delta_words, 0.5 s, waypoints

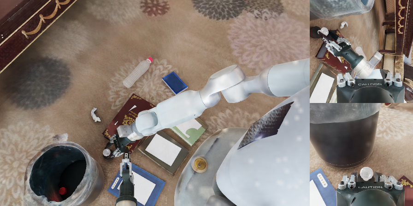R -226 1036 253, -66 71 -24, -34 0 94, 45. L -102 829 195, -6 37 93, -3 -93 36, 70. Camera 1100, 0 90 45, 100 0 0

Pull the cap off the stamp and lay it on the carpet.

R left 1 up 1 tipaway 0 close 25 L close 1
